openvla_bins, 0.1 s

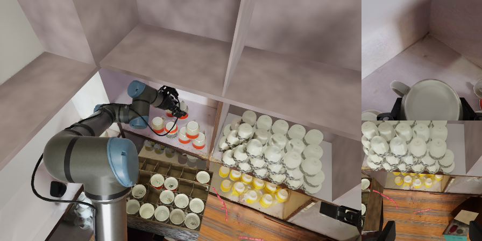R 408 232 572, 12 18 98, 96 24 -17, 88. L 6 -57 1158, 64 23 73, 39 72 -57, 67. Camera 1002, 0 -62 -78

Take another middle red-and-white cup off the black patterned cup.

128 128 128 128 128 128 255 140 128 148 127 125 127 127
